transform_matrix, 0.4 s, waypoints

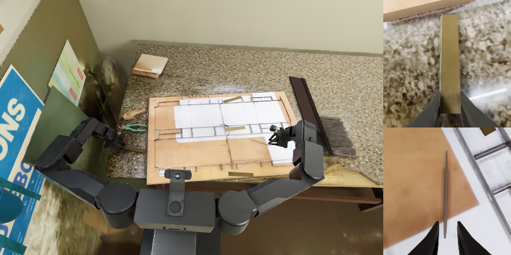R 455 -482 49, 15 53 -84, 96 -27 0, 21. L 383 347 21, -7 -57 -82, -99 13 0, 23. Camera -184 -46 1088, 56 1 -83, 5 -100 2
right matrix: 0.227 0.962 0.151 0.455 0.805 -0.272 0.528 -0.482 0.549 0.002 -0.836 0.049; gripper: 0.021
left matrix: -0.104 -0.992 -0.071 0.383 -0.811 0.126 -0.571 0.347 0.576 -0.002 -0.818 0.021; gripper: 0.023

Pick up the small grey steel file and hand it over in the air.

right matrix: 0.225 0.962 0.154 0.454 0.808 -0.273 0.522 -0.484 0.544 0.007 -0.839 0.052; gripper: 0.022
left matrix: -0.103 -0.992 -0.071 0.383 -0.810 0.125 -0.573 0.347 0.577 -0.001 -0.816 0.021; gripper: 0.012
